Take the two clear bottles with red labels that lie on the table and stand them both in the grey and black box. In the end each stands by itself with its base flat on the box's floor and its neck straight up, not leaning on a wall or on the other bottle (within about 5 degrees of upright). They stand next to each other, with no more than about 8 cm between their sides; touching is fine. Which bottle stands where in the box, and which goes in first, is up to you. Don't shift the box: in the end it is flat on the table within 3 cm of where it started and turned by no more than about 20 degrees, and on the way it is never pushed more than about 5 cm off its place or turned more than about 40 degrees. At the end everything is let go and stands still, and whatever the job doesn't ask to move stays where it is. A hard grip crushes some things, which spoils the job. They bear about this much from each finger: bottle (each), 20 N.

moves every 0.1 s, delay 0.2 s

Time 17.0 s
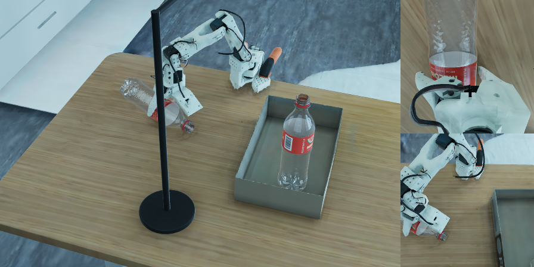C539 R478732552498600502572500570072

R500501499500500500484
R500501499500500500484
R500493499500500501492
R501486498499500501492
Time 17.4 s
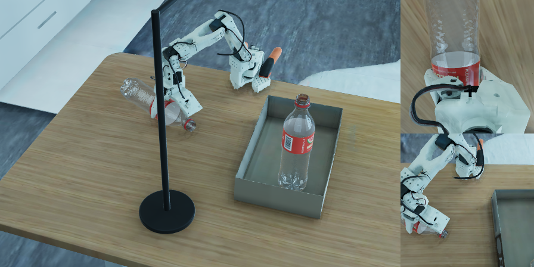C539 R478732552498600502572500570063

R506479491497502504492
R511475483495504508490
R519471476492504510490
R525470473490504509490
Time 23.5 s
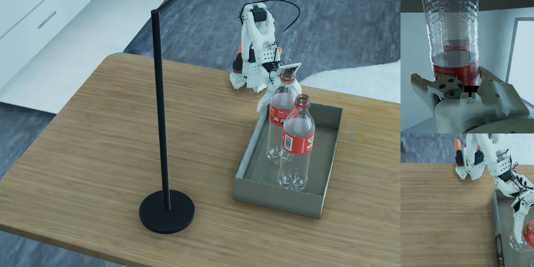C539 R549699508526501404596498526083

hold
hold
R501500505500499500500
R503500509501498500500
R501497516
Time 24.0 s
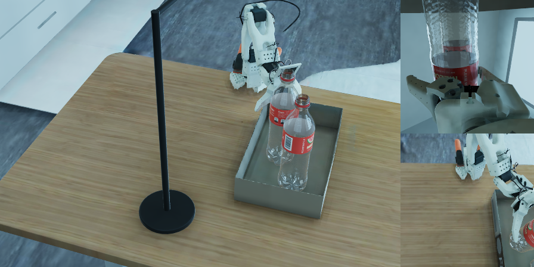C539 R549700508526502404596498526085

R499492521498498500500
R496492524
R495489526
R495485523
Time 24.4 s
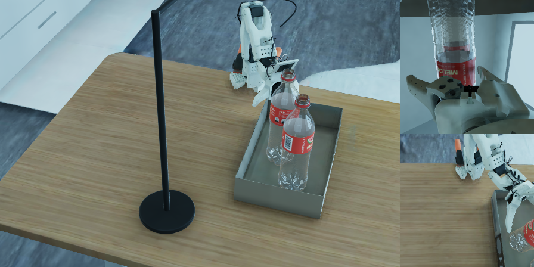C539 R548700515527503404596498527085

R496482520
R497473516
R498466513
R499473507496499499500
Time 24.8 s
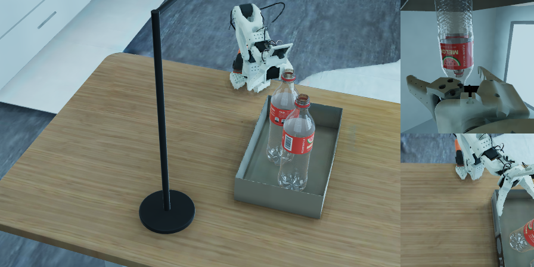C539 R545696524528506404596498528085

R500488503496499499500
R501497501
R501496501
R501496501
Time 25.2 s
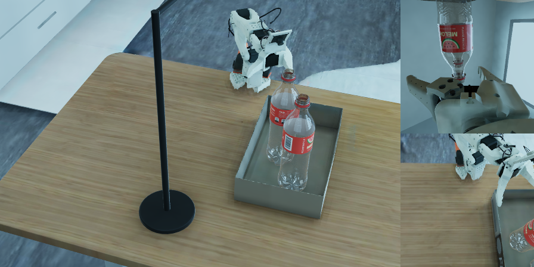C539 R545689526528504404596497528085

R500497501
R500497501
R501498501
hold
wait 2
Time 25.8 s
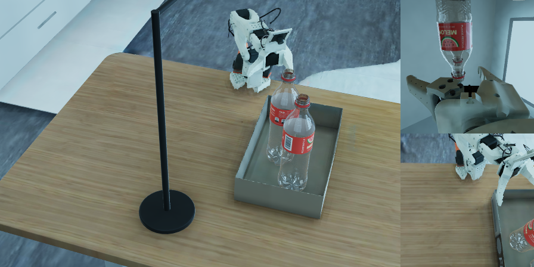C539 R545688526528503404596497528085

hold
hold
hold
hold
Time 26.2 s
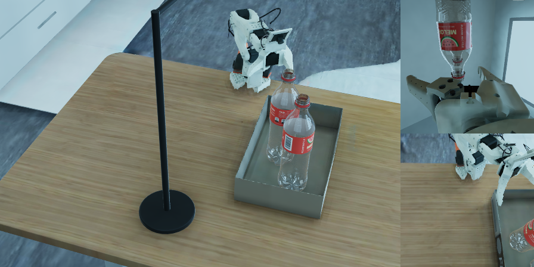C539 R545688527529503404596497528085

hold
hold
hold
hold
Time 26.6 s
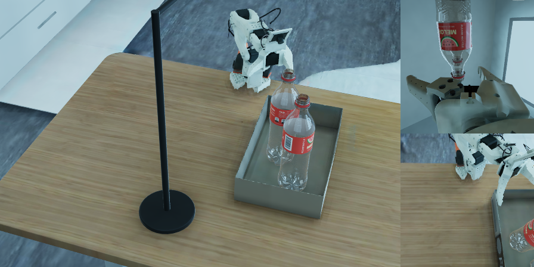C539 R545688527529503404596497528085

hold
hold
hold
hold
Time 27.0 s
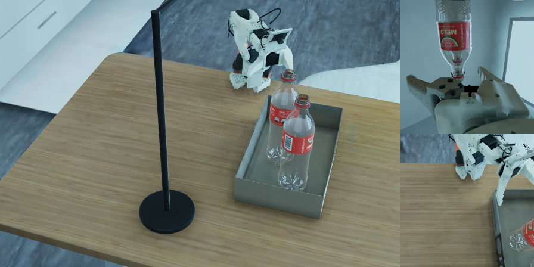C539 R545688527529503404596497529085

done
